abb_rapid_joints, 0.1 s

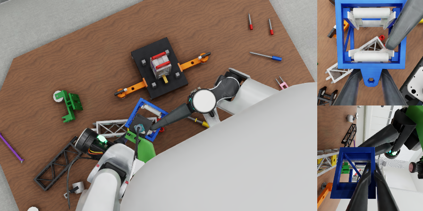R joints -27 -20 39 19 -71 -19 -58, 222 8 123, -3 99 -10, -13 10 99, 5. L joints -16 26 -38 -21 -22 -13 59, 231 46 101, 39 -49 -78, -83 -56 -7, 20. Camera 151 45 817, 15 -8 -99, -45 -89 0
T_ROB_R: MoveAbsJ [-27.4,-19.9,39.2,19.2,-71.3,-19.3,-58.1], vmax, fine, tool0;
T_ROB_R: g_MoveTo 4.9;
T_ROB_L: MoveAbsJ [-16.2,25.7,-38.2,-20.9,-22.5,-12.7,58.8], vmax, fine, tool0;
T_ROB_L: g_MoveTo 19.7;

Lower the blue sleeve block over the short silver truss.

T_ROB_R: MoveAbsJ [-27.4,-19.9,39.2,19.3,-71.3,-19.4,-58.1], vmax, fine, tool0;
T_ROB_R: g_MoveTo 0.0;
T_ROB_L: g_MoveTo 32.5;
